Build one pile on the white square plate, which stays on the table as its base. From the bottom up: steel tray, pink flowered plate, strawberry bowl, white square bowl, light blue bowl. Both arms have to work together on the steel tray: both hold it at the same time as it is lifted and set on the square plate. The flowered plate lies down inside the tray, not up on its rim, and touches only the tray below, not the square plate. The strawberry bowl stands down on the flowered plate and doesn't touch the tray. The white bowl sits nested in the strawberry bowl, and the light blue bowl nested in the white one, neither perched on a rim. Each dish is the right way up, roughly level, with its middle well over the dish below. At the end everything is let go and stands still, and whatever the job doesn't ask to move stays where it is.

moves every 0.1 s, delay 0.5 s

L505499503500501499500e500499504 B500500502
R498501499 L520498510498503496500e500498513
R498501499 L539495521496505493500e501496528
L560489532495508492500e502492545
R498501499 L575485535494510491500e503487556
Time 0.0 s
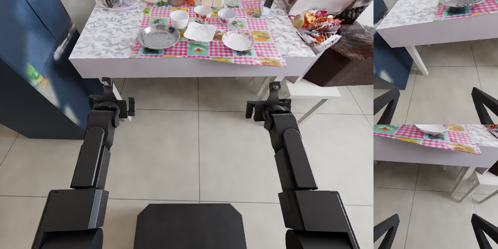C560 R572626347508553585599488498099e577603229 L433623348488550586599515505100e430603231

R498501499 L584487532490512492500e505482561
L587489526487514495500e507476565
L583488520486513497500e509470566
L575490511485513501500e510465563
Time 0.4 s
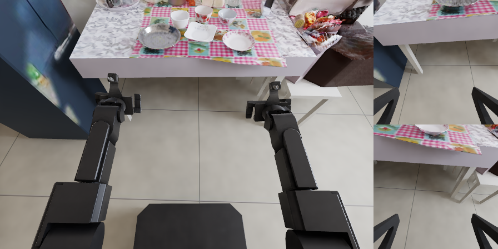C560 R572626347508553585599488498099e577603229 L444621354496555583600506501100e430601239

L562493505484511504500e511462558
L547496501485509507500e511461551
L533496500487507509500e511462544
L521498498489504509500e510466535
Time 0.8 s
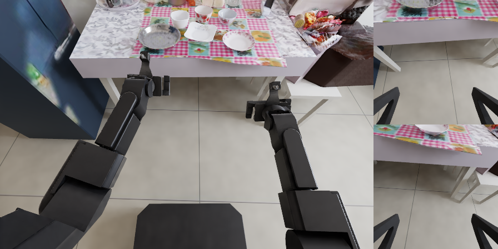C560 R572626347508553585599488498099e577603229 L476616365514568572599493487100e432592262

L512499499492502508500e508473525
L507500498495502505500e506484515
L505501498497501502500e504493506
L504502498
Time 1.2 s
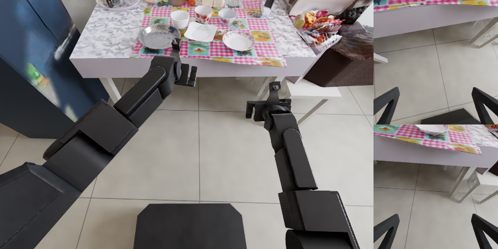C560 R572626347508553585599488498099e577603229 L495613366517583553597495477100e435579282

L504501499
L505500499
L505499499
L504499499
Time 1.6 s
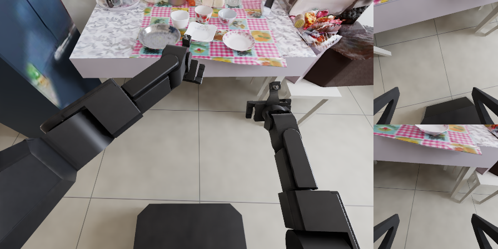C560 R572626347508553585599488498099e577603229 L497612366512587547597500476100e436571290

hold
hold
hold
hold
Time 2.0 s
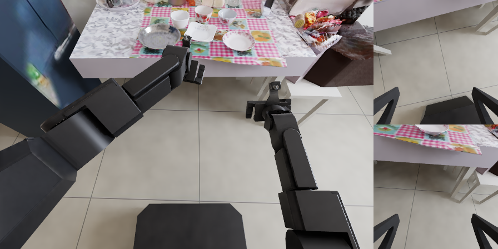C560 R572626347508553585599488498099e577603229 L498613366512588546597500476100e437571290

R498498501500500501500e500500501
R494493503501502504500e500499503
R487486506503504508500e499499506
R476478508504504512500e499499510
R468471510504504516500e499498514
R462467510503504519500e498498517
R455468506501504522500e497498519
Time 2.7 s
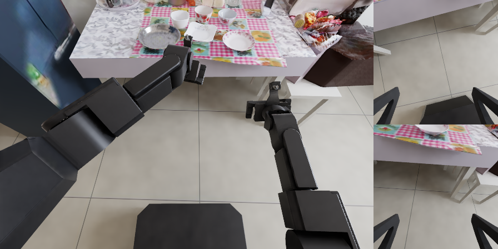C560 R572626347509553584599490496099e577603230 L498613365512588546597500476100e437570291

R447472500498503524500e496497519
R438477493495500526500e495497520
R432481487491498526500e494497520
R429484479487496525500e493497521
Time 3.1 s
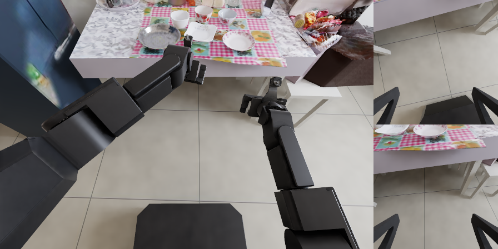C560 R563620348505554584598513487099e577603233 L498613365512588546597500476100e437570291

R426485473485494524500e492496521
R429486466484492522500e493496519
R434488461483491519500e494496517
R442489458484490515500e494496516
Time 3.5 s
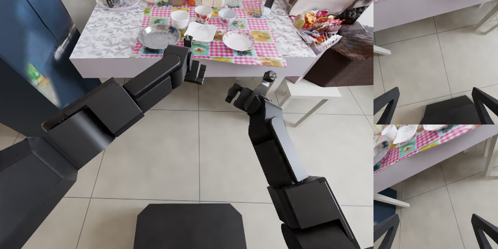C560 R543616344488562577586545477099e577602240 L498613365512588546597500476100e437570291

R449488459485490512500e494496514
R460489463487491509500e494497512
R470489472491492507500e495497510
R481490484496495504500e496498507
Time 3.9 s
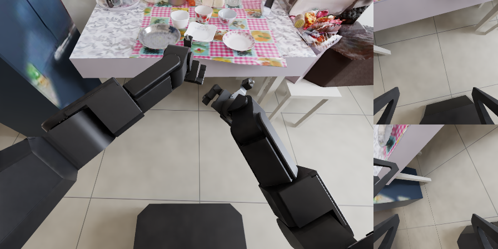C560 R517615330462574556571562467099e575601246 L498613365512588546597500476100e437570291

R490492494499498502500e497499505
R493493500
R494493501
R494494501
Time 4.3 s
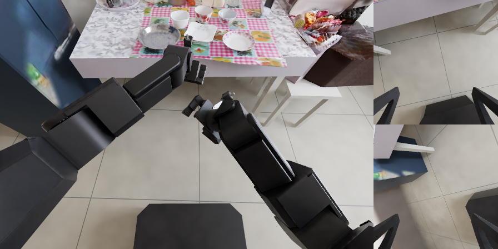C560 R502614314447577534567563461099e574600250 L498613365512588546597500476100e437570291

R495494501
R494494500
R496495500
R498497500
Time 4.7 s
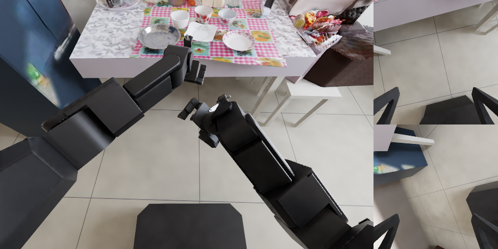C560 R501614313446577533567563460099e573599251 L498613365512588546597500476100e437570291

hold
hold
B505500500
B510501500
B515501500
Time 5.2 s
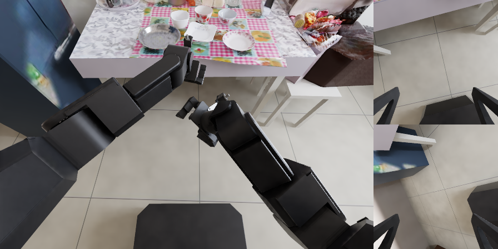C560 R500613313445577533566564461099e573599252 L498613365512588546597500476100e437570291

B519501500
B521502500
B521502500
B521503500
B521503500
B521503500
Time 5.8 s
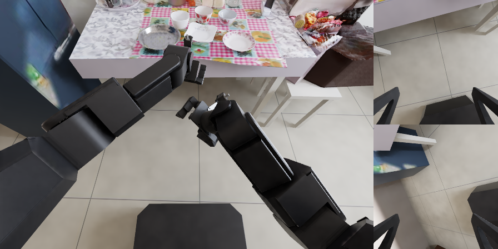C560 R501617320445577533566564461099e574603259 L500617373512588546597500476100e439575298

B520503500
B520503500
B520502500
B521502500
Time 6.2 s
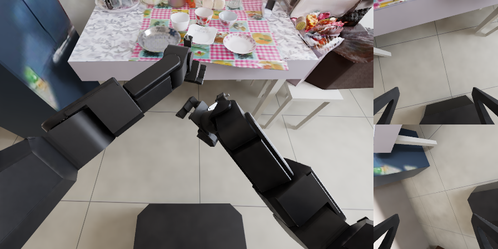C560 R503618312444577532567564462099e577605252 L500618364511588546597500477100e441576289

B521502500
B521503500
B521503500
B521503500
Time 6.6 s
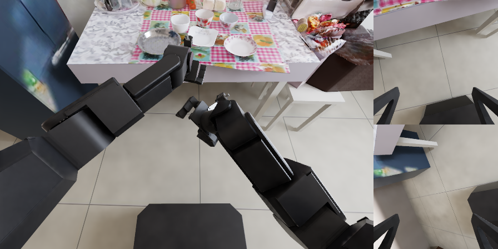C560 R505615317445577533566564462099e578602255 L503615369512588546597500476100e442573294

B521503500
B521503500
B520503500
B520503500
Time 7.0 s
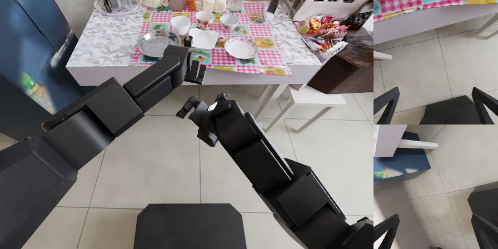C560 R498615317445577533566564461099e571602255 L497616369512588546597500476100e436573294

B520503500
B521502500
B521502500
B521502500
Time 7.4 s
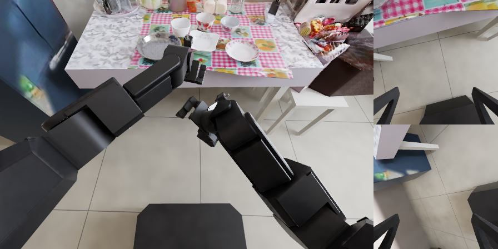C560 R502616318445577533566564461099e575603257 L500617371512588546597500476100e439575296

B521503500
B521503500
B521503500
B521503500
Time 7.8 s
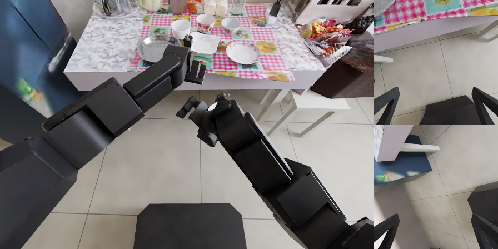C560 R503615319445577532566564462099e576602258 L501615371511588546597500476100e441573296

B521503500
B520503500
B520503500
B520502500
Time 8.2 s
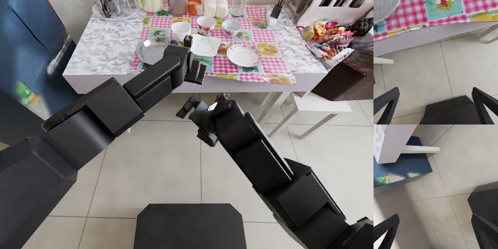C561 R502616316445577533566564461099e575603254 L501617368512588546597500476100e440574294

B520502500
B521502500
B521503500
B521503500
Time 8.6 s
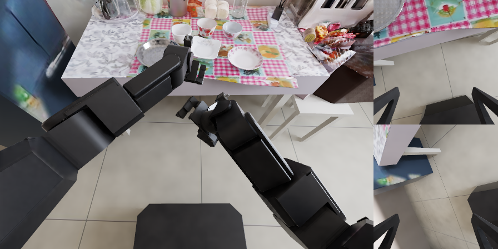C560 R502616317445577533566564461099e575602255 L500616370512588546597500475100e439574295

B521503500
B521503500
B521503500
B521503500
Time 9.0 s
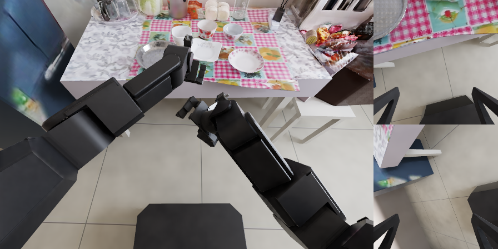C560 R500618316445577533566564461099e573605254 L498618368512588546597500476100e437576293

B521503500
B521502500
B520502500
B520502500
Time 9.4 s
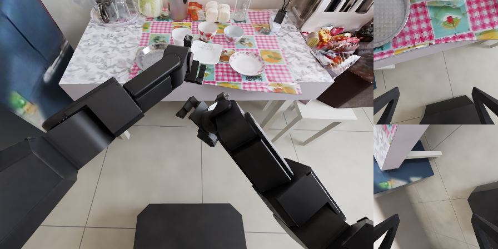C560 R501616317444577532567564462099e574603256 L499617369511588546597500476100e438574294

B520503500
B521503500
B521503500
B521503500
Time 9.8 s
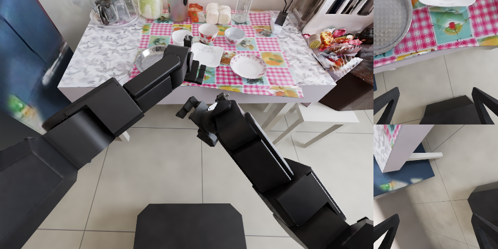C560 R495615320445577533566564461099e568602258 L494615372512588546597500475100e432573298

B521503500
B521503500
B521503500
B521502500
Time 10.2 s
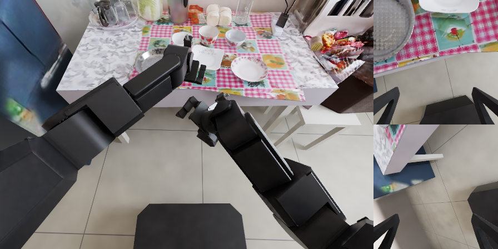C560 R501616316445577533566564461099e574603254 L500617369512588546597500475100e439574294

B521502500
B520502500
B520503500
B520503500
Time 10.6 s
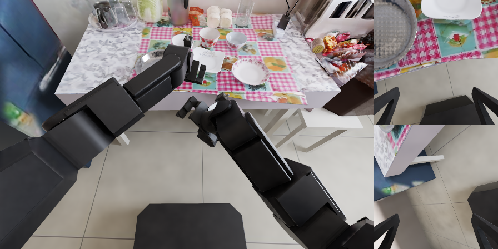C560 R501616318445577533566564461099e574602256 L500616371512588546597500475100e439574296

B521503500
B521503500
B521503500
B521503500
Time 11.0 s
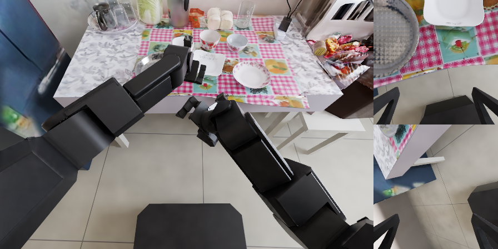C560 R502615317445577533566564461099e575602255 L501615369512588546597500475100e439573295

B521503500
B521502500
B521502500
B520502500
